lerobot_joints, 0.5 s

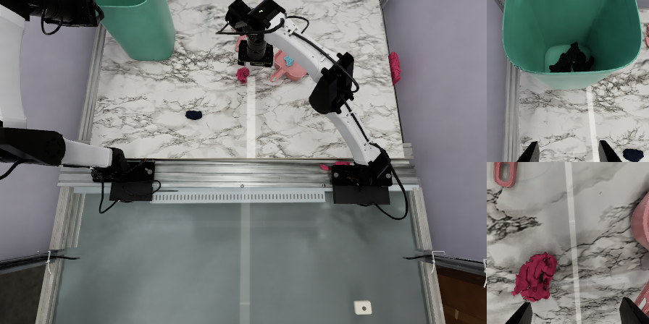R joints 47 150 150 -83 9 50, 379 -37 80, 21 0 -98, -7 -100 -1, 67. L joints -2 81 98 -71 1 0, 339 384 321, 60 -4 -80, -5 -100 1, 47. Camera -150 2 812, 23 0 -97, 1 -100 1
{"right_j1.pos": 47.3, "right_j2.pos": 149.8, "right_j3.pos": 150.3, "right_j4.pos": -82.6, "right_j5.pos": 8.7, "right_j6.pos": 49.9, "right_grip.pos": 71, "left_j1.pos": -2.4, "left_j2.pos": 81.2, "left_j3.pos": 98.2, "left_j4.pos": -70.6, "left_j5.pos": 1.4, "left_j6.pos": -0.1, "left_grip.pos": 50}

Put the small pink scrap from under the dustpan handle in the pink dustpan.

{"right_j1.pos": 51.0, "right_j2.pos": 148.0, "right_j3.pos": 148.3, "right_j4.pos": -77.6, "right_j5.pos": 12.1, "right_j6.pos": 47.8, "right_grip.pos": 72, "left_j1.pos": -2.4, "left_j2.pos": 81.2, "left_j3.pos": 98.2, "left_j4.pos": -70.6, "left_j5.pos": 1.4, "left_j6.pos": -0.1, "left_grip.pos": 49}
